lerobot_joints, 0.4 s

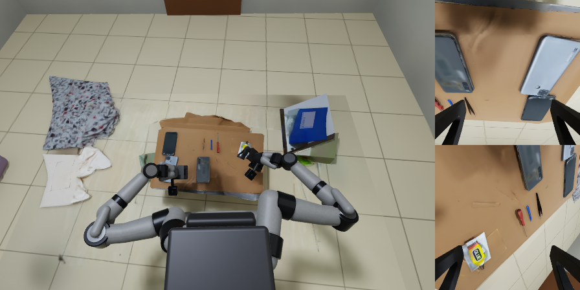R joints 0 82 -7 -138 -29 -29 -38, 385 -124 164, 29 58 -76, 31 69 65, 85. L joints 42 94 59 -147 -32 -47 -60, 336 224 131, 34 -2 -94, 1 100 -2, 82. Camera -118 -5 1226, 49 2 -87, -1 -100 -2
{"right_j1.pos": -0.1, "right_j2.pos": 82.1, "right_j3.pos": -6.7, "right_j4.pos": -138.3, "right_j5.pos": -29.4, "right_j6.pos": -28.9, "right_j7.pos": -38.0, "right_grip.pos": 95, "left_j1.pos": 42.1, "left_j2.pos": 93.7, "left_j3.pos": 59.1, "left_j4.pos": -146.9, "left_j5.pos": -31.9, "left_j6.pos": -46.9, "left_j7.pos": -59.7, "left_grip.pos": 91}

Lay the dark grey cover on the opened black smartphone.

{"done": true}
